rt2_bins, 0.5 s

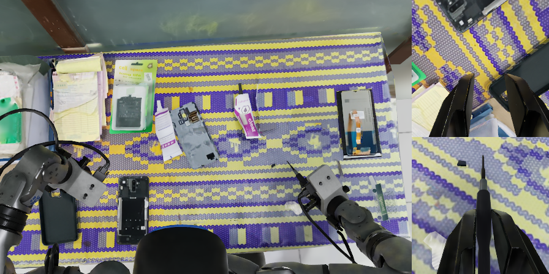R 183 -255 45, 54 37 -75, 55 -83 -1, 13. L 203 233 120, -8 -11 -99, -81 59 0, 28. Camera 109 -22 937, 21 -1 -98, -4 -100 0

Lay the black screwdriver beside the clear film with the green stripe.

0 128 108 127 128 129 116 234 128 128 128 128 128 128 163
